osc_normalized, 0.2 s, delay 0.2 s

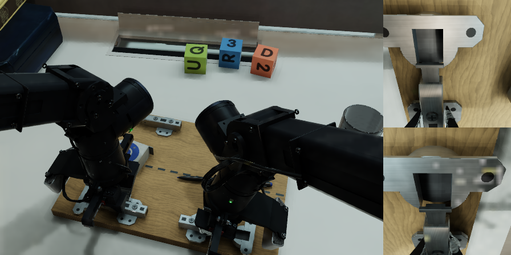R 300 -50 36, 2 26 -96, -99 12 1, 16. L 320 95 38, -2 -9 -100, 99 -14 0, 16. Camera -29 -67 613, 68 9 -73, 13 -99 0

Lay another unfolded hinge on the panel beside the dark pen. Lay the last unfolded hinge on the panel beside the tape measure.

[-0.002, 0.004, 0.001, -0.004, 0.000, 0.006, 0.09, -0.001, -0.001, -0.010, 0.008, 0.000, 0.000, 0.09]
